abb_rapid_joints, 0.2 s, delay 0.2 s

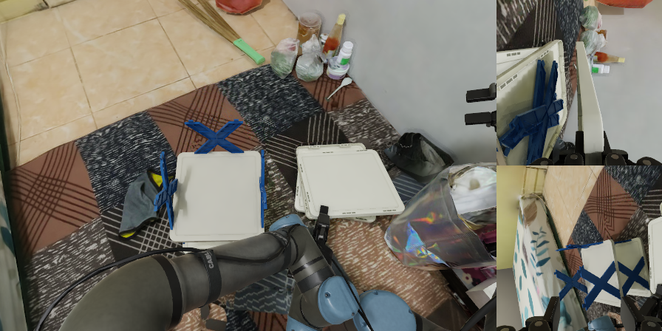R joints -126 -81 -82 -135 147 -31, 322 -427 526, 31 81 -50, -18 -46 -87, 57. L joints -158 -110 -110 -158 -134 72, 268 -233 163, 91 -36 -21, 22 0 97, 14. Camera 27 -3 943, 46 -4 -89, -9 -100 0
T_ROB_R: MoveAbsJ [-126.3,-81.2,-81.7,-134.6,146.7,-31.4], vmax, fine, tool0;
T_ROB_R: g_MoveTo 57.1;
T_ROB_L: MoveAbsJ [-158.4,-109.9,-110.5,-157.6,-133.9,72.0], vmax, fine, tool0;
T_ROB_L: g_MoveTo 14.2;

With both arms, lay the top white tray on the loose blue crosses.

T_ROB_R: g_MoveTo 57.4;
T_ROB_L: MoveAbsJ [-158.4,-114.8,-112.7,-150.6,-133.9,71.9], vmax, fine, tool0;
T_ROB_L: g_MoveTo 0.2;
